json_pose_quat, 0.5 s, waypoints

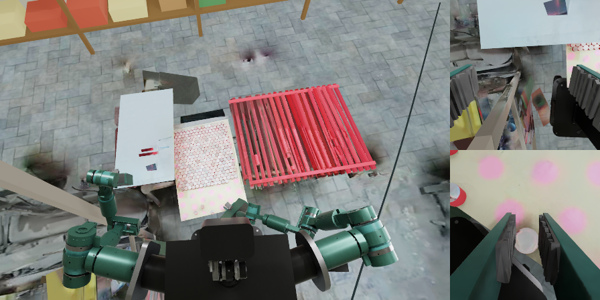R 288 -11 31, 44 35 -83, 67 -74 3, 19. L 352 472 386, 23 2 -97, 3 -100 -1, 80. Camera -49 -5 1576, 41 -1 -91, -6 -100 -2
{"right": {"position": [0.288, -0.011, 0.031], "rotation": [0.090, -0.891, -0.347, -0.280], "gripper": 0.019}, "left": {"position": [0.352, 0.472, 0.386], "rotation": [0.008, -0.993, -0.016, -0.114], "gripper": 0.080}}

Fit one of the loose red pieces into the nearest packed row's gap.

{"right": {"position": [0.377, -0.033, 0.060], "rotation": [0.089, -0.891, -0.347, -0.280], "gripper": 0.013}, "left": {"rotation": [0.009, -0.993, -0.016, -0.114]}}
